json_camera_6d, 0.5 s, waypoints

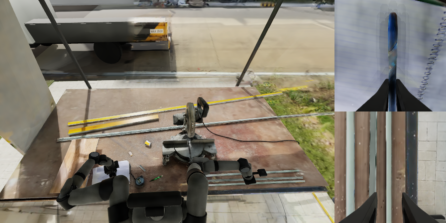R 573 474 1019, 49 58 65, 3 73 -68, 25. L -399 472 1115, 9 81 58, -90 32 -30, 8. Camera 1187, -1 -68 -73
{"right": {"position": [0.573, 0.474, 1.019], "rotation": [0.873, -0.354, -0.335, 0.034, 0.730, -0.683], "gripper": 0.025}, "left": {"position": [-0.399, 0.472, 1.115], "rotation": [0.434, 0.493, -0.754, -0.896, 0.324, -0.304], "gripper": 0.008}}

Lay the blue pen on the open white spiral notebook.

{"right": {"position": [0.573, 0.474, 1.019], "rotation": [0.873, -0.354, -0.335, 0.034, 0.729, -0.683], "gripper": 0.026}, "left": {"position": [-0.397, 0.478, 1.126], "rotation": [0.427, 0.504, -0.751, -0.900, 0.321, -0.296], "gripper": 0.001}}
